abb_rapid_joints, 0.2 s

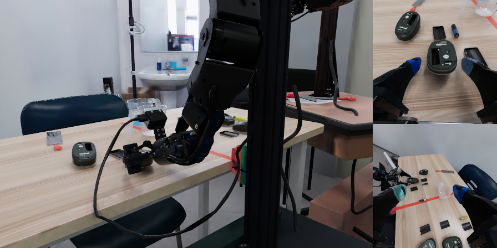R joints 23 82 -41 104 52 44 10, 275 -110 324, 32 90 -29, 95 -31 9, 91. L joints 24 -23 21 60 -25 2 -38, 198 204 28, 92 -8 -38, -9 -100 0, 79. Camera -405 620 289, 71 -66 -24, -68 -73 0
T_ROB_R: MoveAbsJ [23.5,81.8,-40.6,104.4,52.5,44.4,10.4], vmax, fine, tool0;
T_ROB_R: g_MoveTo 90.6;
T_ROB_L: MoveAbsJ [23.6,-22.8,21.1,60.3,-25.5,2.4,-38.0], vmax, fine, tool0;
T_ROB_L: g_MoveTo 78.9;

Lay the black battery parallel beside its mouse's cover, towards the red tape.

T_ROB_L: MoveAbsJ [25.4,-23.6,20.6,64.0,-25.9,3.2,-36.5], vmax, fine, tool0;
T_ROB_L: g_MoveTo 79.3;
